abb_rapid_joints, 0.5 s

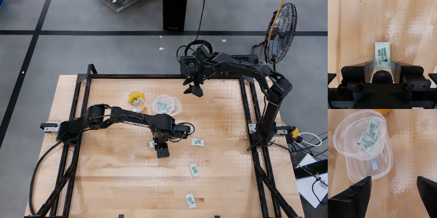R joints -44 107 77 -36 -32 -36, 231 -98 125, -14 61 -78, 99 2 -16, 49. L joints -1 136 110 -71 1 -12, -22 33 36, -1 10 -99, 98 18 1, 32. Camera -307 6 1039, 42 0 -91, 1 -100 0
T_ROB_R: MoveAbsJ [-43.8,106.8,76.7,-36.5,-32.2,-35.9], vmax, fine, tool0;
T_ROB_R: g_MoveTo 49.0;
T_ROB_L: MoveAbsJ [-1.3,135.7,110.0,-70.7,0.9,-12.2], vmax, fine, tool0;
T_ROB_L: g_MoveTo 31.7;

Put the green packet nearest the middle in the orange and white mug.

T_ROB_R: g_MoveTo 50.1;
T_ROB_L: MoveAbsJ [10.8,114.5,94.0,-67.0,-1.6,-11.8], vmax, fine, tool0;
T_ROB_L: g_MoveTo 27.3;
